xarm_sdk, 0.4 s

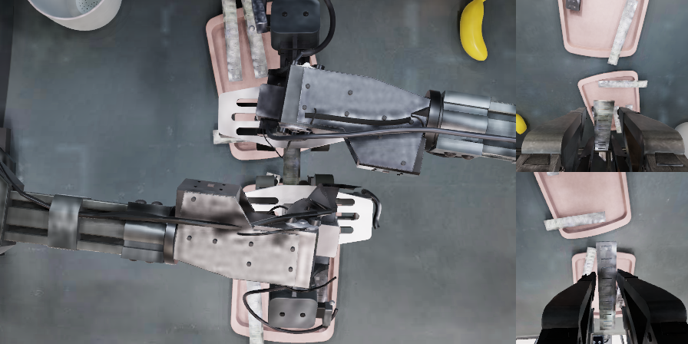R 68 -27 177, 1 0 -100, -1 -100 0, 19. L 10 -28 175, 27 1 -96, -1 100 1, 34. Camera -8 -11 854, 5 3 -100, 2 -100 -3
right.set_servo_cartesian([68.5, -27.4, 176.9, 179.8, -0.3, -0.5])
right.set_gripper_position(256)
left.set_servo_cartesian([10.1, -28.2, 174.8, 179.6, 15.5, -179.5])
left.set_gripper_position(460)

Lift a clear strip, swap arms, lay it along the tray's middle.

right.set_servo_cartesian([68.6, -28.2, 177.0, 179.5, -0.3, -0.3])
right.set_gripper_position(126)
left.set_servo_cartesian([10.2, -28.2, 174.8, 179.6, 15.5, -179.5])
left.set_gripper_position(147)
